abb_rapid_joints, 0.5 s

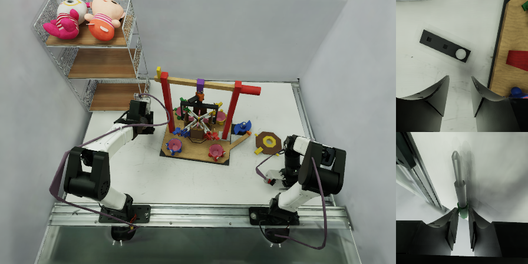R joints -17 95 42 -62 21 -111, 125 -443 19, -47 -24 -85, 86 8 -50, 16. L joints -11 88 54 -17 -6 -8, 367 254 82, 63 -1 -78, 0 -100 1, 38. Camera -160 31 953, 51 -2 -86, 1 -100 3
T_ROB_R: MoveAbsJ [-17.4,95.3,42.3,-61.7,21.4,-110.9], vmax, fine, tool0;
T_ROB_R: g_MoveTo 16.5;
T_ROB_L: MoveAbsJ [-10.8,87.9,53.7,-17.4,-6.2,-7.9], vmax, fine, tool0;
T_ROB_L: g_MoveTo 38.1;

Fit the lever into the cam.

T_ROB_R: MoveAbsJ [-12.4,93.3,55.0,-78.1,20.0,-105.6], vmax, fine, tool0;
T_ROB_R: g_MoveTo 0.0;
